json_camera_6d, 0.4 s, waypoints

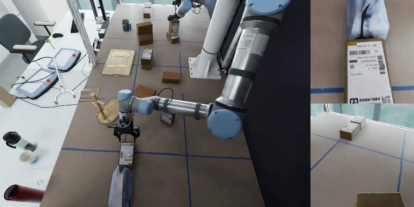R 173 -796 1497, -21 -18 96, 95 -28 15, 88. L -168 230 962, -3 89 45, -100 -4 2, 87. Camera 1003, 1 -57 -82
{"right": {"position": [0.173, -0.796, 1.497], "rotation": [-0.243, -0.942, -0.233, 0.947, -0.282, 0.153], "gripper": 0.088}, "left": {"position": [-0.168, 0.230, 0.962], "rotation": [-0.035, 0.445, -0.895, -0.999, -0.044, 0.017], "gripper": 0.087}}

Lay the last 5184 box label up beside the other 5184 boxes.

{"right": {"position": [0.206, -0.773, 1.487], "rotation": [-0.245, -0.947, -0.207, 0.932, -0.289, 0.219], "gripper": 0.088}, "left": {"position": [-0.168, 0.230, 0.962], "rotation": [-0.034, 0.445, -0.895, -0.999, -0.045, 0.016], "gripper": 0.088}}
